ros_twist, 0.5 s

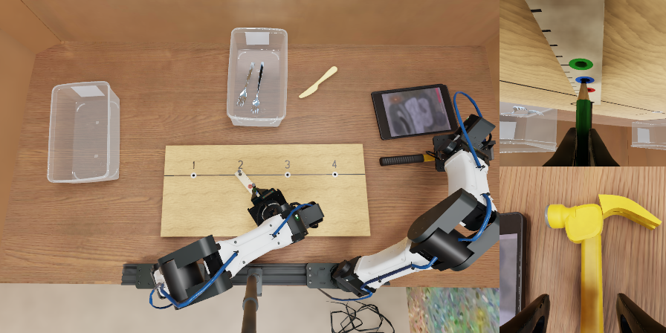R 358 -583 65, 20 -48 -86, -98 -9 -18, 49. L 241 -4 76, 59 38 -71, -55 84 -1, 10. Camera 145 0 919, 20 2 -98, 0 -100 -2

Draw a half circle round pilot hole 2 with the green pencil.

right_twist: {linear: {x: 0.000, y: 0.000, z: 0.000}, angular: {x: 0.00, y: 0.00, z: 0.00}}
right_gripper: {position: 0.050}
left_twist: {linear: {x: 0.056, y: -0.032, z: -0.004}, angular: {x: 0.01, y: 0.00, z: -0.25}}
left_gripper: {position: 0.000}
